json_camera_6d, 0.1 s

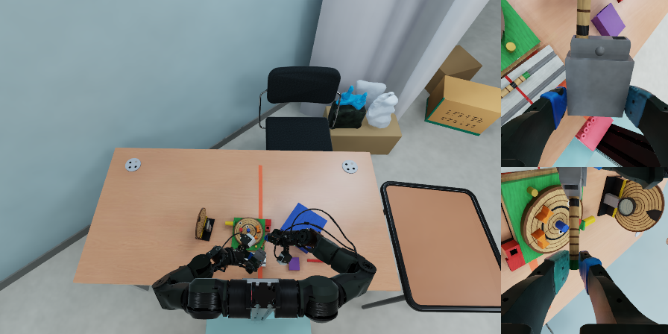R 72 293 1167, -71 18 68, -69 -33 -64, 7. L 24 380 1161, 70 28 66, 59 29 -75, 46. Camera 1320, 0 -51 -86
{"right": {"position": [0.072, 0.293, 1.167], "rotation": [-0.111, 0.926, -0.360, -0.691, -0.332, -0.642], "gripper": 0.007}, "left": {"position": [0.024, 0.380, 1.161], "rotation": [0.403, -0.915, -0.031, 0.594, 0.287, -0.751], "gripper": 0.046}}

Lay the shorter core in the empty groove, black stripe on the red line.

{"right": {"position": [0.076, 0.286, 1.167], "rotation": [-0.104, 0.926, -0.362, -0.690, -0.329, -0.644], "gripper": 0.000}, "left": {"position": [0.020, 0.390, 1.161], "rotation": [0.406, -0.913, -0.035, 0.584, 0.288, -0.759], "gripper": 0.003}}
